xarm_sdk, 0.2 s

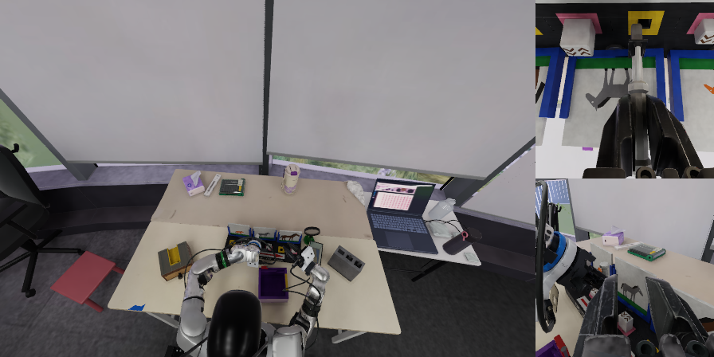R 329 -135 200, 64 76 0, 76 -64 0, 22. L 388 -7 104, 69 -6 -72, 6 100 -3, 11. Camera -56 -62 1019, 67 3 -74, 8 -100 3
right.set_servo_cartesian([329.1, -135.4, 199.9, -72.4, -89.7, -57.7])
right.set_gripper_position(227)
left.set_servo_cartesian([388.4, -6.6, 104.1, -177.6, 43.5, 178.1])
left.set_gripper_position(113)

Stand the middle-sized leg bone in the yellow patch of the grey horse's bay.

right.set_servo_cartesian([329.1, -135.6, 200.1, -54.2, -89.7, -75.9])
right.set_gripper_position(240)
left.set_servo_cartesian([396.1, -0.7, 102.6, -180.2, 45.1, 177.3])
left.set_gripper_position(0)
